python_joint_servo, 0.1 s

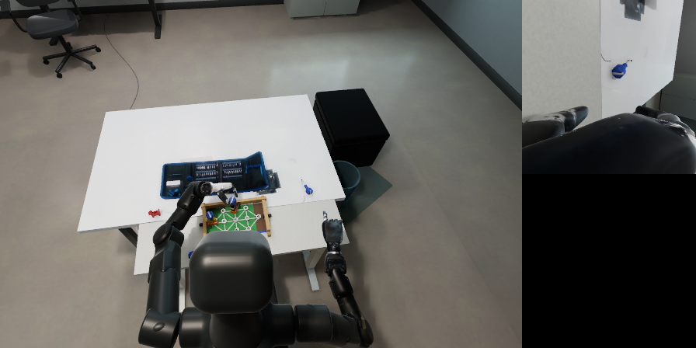R joints 2 -37 5 -17 -59 18 -3, 428 -359 143, 79 18 -59, 59 7 81, 46, tips -34 82 169, -36 147 180, -33 94 115, -52 94 112, -70 99 108. L joints -65 21 -41 43 10 10 -49, 548 43 104, -39 -54 -74, 91 -35 -23, 49, tips 3 84 165, 5 153 179, 14 99 111, 32 102 111, 50 107 111. Camera -87 -48 1237, 57 -3 -82, -3 -100 2
right.servo_j([0.030, -0.643, 0.087, -0.302, -1.037, 0.318, -0.059])
right.gripper.move(0.046)
right.move_thumb(-0.034, 0.082, 0.169)
right.move_index(-0.036, 0.147, 0.180)
right.move_middle(-0.033, 0.094, 0.115)
right.move_ring(-0.052, 0.094, 0.112)
right.move_little(-0.070, 0.099, 0.108)
left.servo_j([-1.135, 0.360, -0.711, 0.756, 0.179, 0.170, -0.861])
left.gripper.move(0.049)
left.move_thumb(0.003, 0.084, 0.165)
left.move_index(0.005, 0.153, 0.179)
left.move_middle(0.014, 0.099, 0.111)
left.move_ring(0.032, 0.102, 0.111)
left.move_little(0.050, 0.107, 0.111)

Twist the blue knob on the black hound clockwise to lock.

right.servo_j([0.010, -0.557, 0.172, -0.364, -1.220, 0.272, 0.038])
right.gripper.move(0.052)
left.servo_j([-1.138, 0.363, -0.709, 0.754, 0.177, 0.172, -0.866])
left.gripper.move(0.054)
left.move_thumb(0.003, 0.085, 0.165)
left.move_little(0.050, 0.107, 0.110)
